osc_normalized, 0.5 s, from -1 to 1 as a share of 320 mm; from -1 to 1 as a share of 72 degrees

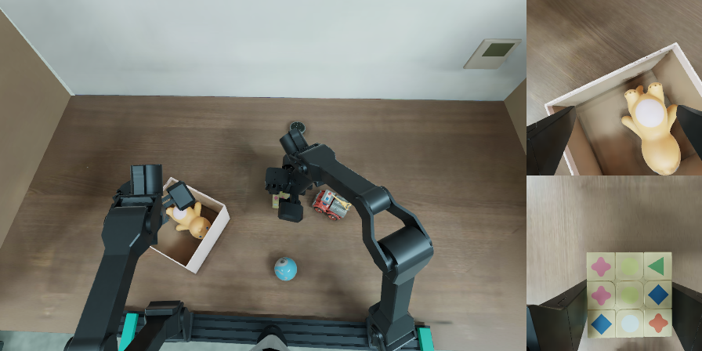R 343 -11 50, 3 32 -95, 100 -8 0, 51. L 253 306 155, 40 30 -86, 61 -80 1, 85. Camera 10 21 832, 45 3 -89, 3 -100 -2

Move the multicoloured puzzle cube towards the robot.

[-0.037, 0.016, -0.013, 0.003, 0.004, 0.044, 0.76, 0.000, 0.000, 0.000, 0.000, 0.000, 0.000, -1.00]
